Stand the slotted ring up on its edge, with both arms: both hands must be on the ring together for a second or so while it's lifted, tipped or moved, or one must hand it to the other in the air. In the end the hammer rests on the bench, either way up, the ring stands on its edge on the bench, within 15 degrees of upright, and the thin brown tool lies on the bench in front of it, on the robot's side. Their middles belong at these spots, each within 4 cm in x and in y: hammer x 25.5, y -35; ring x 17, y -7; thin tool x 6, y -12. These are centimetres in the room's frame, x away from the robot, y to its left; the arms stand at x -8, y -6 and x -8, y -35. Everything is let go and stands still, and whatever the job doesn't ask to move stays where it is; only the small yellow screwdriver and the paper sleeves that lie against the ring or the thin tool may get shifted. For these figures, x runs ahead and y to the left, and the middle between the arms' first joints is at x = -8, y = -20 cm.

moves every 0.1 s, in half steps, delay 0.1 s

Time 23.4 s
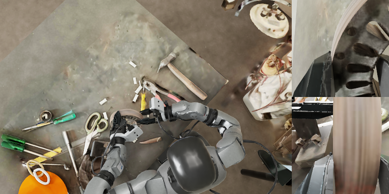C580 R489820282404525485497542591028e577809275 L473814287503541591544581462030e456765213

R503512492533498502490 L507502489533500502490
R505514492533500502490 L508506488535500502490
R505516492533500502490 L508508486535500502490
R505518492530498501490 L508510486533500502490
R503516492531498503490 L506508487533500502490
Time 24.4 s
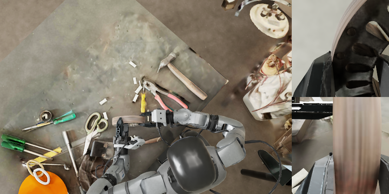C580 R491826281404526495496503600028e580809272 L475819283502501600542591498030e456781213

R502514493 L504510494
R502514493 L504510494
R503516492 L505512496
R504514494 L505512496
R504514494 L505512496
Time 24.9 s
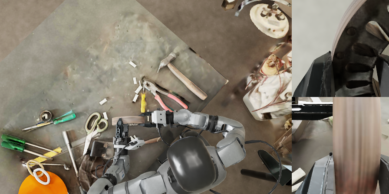C580 R490827281403525496495500600028e580809271 L475819283502496600541591503030e457783213

R504514494 L505512496495500498521
R504514494 L505512496495500498521
R504514494 L505512496493500498518
R502514495 L504516494491500499500
R502512495 L502514495493500498500
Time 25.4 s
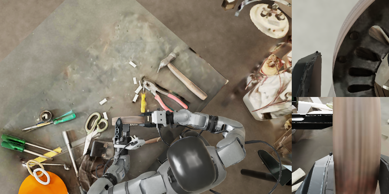C580 R490827281403525496495499600028e580810271 L475818283502495600542591504049e457784213

R503512497 L500510494
R503510497 L500506496
R502510495497500497532
R502510495497500497532
R501506497499500498528
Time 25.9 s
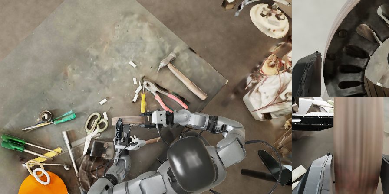C580 R491829279404528494494501600041e580810271 L476820283502497600542591502049e457784213

R495484510505502507509
R495484510505502507500
R497488508
R498494505
R499496503
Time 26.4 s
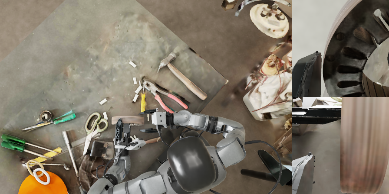C580 R491829279404527494494501600059e581810271 L476820283502497600542591502049e457784213

hold
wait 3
R517492500500500500505 L500500483
R537484501500500500505 L502500465
R565470503497500499512 L503492441
R582460501496500500509 L509482428
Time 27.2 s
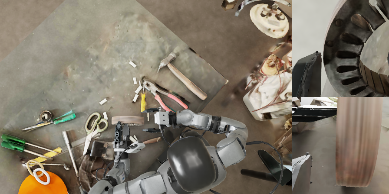C580 R495827280404527495495499600065e585808270 L475820279501498600542591501049e457782211

R581454499496500501512 L511466432
R573454500497500503508 L513452444
R540466500498498505505 L510464469
R517480500 L510482486
R502492499 L507498495
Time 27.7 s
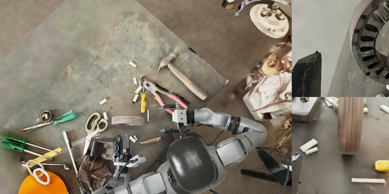C580 R510820281404528495495500600079e598800268 L475814267501497600541591502049e457772209

L505500496
L503502497
R504502499 L503502497
R502504499 L503502497
hold
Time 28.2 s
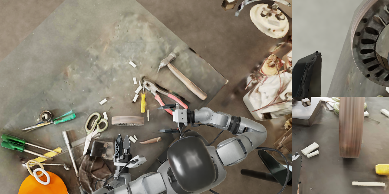C580 R510820281404527495495500600079e598800268 L476813267502497600542591502049e457772209

hold
hold
hold
hold
hold
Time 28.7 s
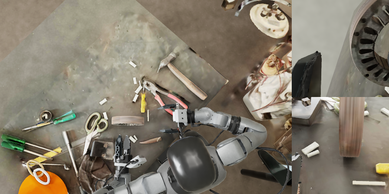C580 R510820281404527495495501600079e598800268 L476813266502497600542591502049e457772209

hold
hold
hold
hold
hold
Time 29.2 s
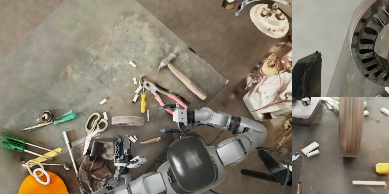C580 R510820281404527495495501600079e598800268 L476813266502497600542591502049e457772209

hold
hold
hold
hold
hold
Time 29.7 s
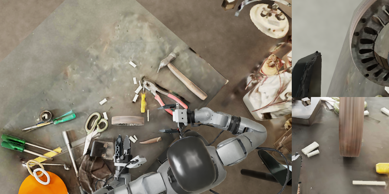C580 R510820281404527495495501600079e598800268 L476813266502497600542591502049e457772209

done
